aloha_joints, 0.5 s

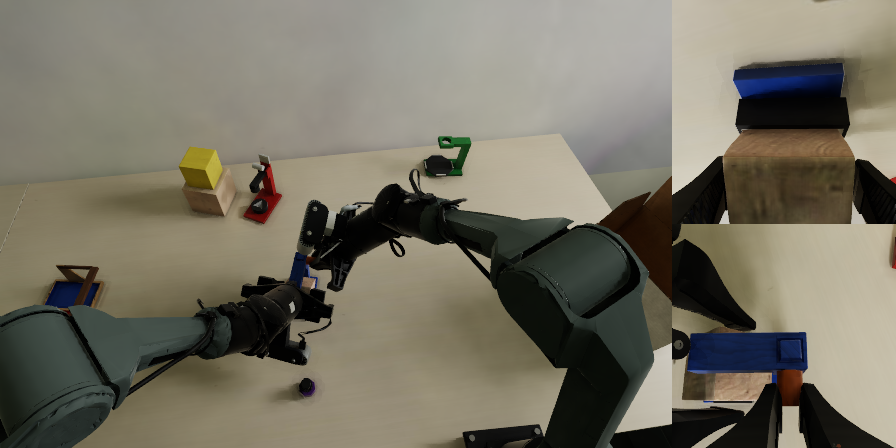R joints 25 115 -68 48 36 -88, 354 -33 104, 15 55 -82, 97 -25 1, 14. L joints -51 116 -54 89 18 64, 319 8 51, 57 -21 -79, 35 94 0, 67. Camera 4 -34 723, 57 -5 -82, -9 -100 0
[-0.895, 2.023, -0.945, 1.560, 0.311, 1.117, 0.67, 0.428, 2.013, -1.190, 0.845, 0.631, -1.535, 0.14]

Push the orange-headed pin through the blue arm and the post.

[-1.045, 1.840, -0.748, 1.468, 0.389, 1.081, 0.68, 0.428, 2.014, -1.190, 0.845, 0.631, -1.535, 0.00]
